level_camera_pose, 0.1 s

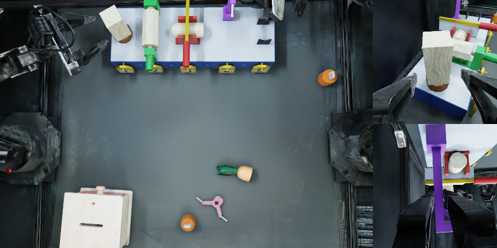R 74 696 356, -78 62 3, -4 -1 -100, 11. L -259 717 290, 85 27 46, 48 0 -88, 61. Camera 868, -6 99 8, 100 6 0
R519674339422562503496499400011 L435679323585527546548500412061

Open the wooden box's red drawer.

R519674339422562502496499400034 L435679322586527544546500411048
